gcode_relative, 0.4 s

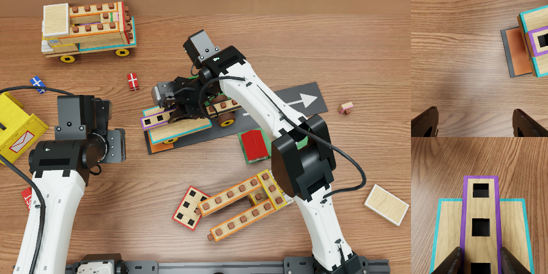R 376 116 109, -21 67 -71, 96 29 0, 31. L 285 251 168, 42 0 -91, 1 -100 1, 60. Camera 31 40 899, 34 -1 -94, -2 -100 0

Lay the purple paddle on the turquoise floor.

T1 G91 G1 X2.5 Y0.6 Z-5.0 A0.0 B0.0 C0.0 S0.0
T2 G91 G1 X0.0 Y0.0 Z0.0 A0.0 B0.0 C0.0 S61.2
